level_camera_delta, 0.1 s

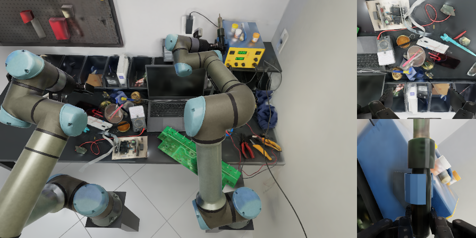R 241 694 904, 88 36 32, 48 -73 -49, 28. L -390 628 540, 0 88 47, -100 -1 1, 87. Camera 1046, 1 84 55, 100 -1 0

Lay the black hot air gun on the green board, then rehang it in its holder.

R500503498500500500472
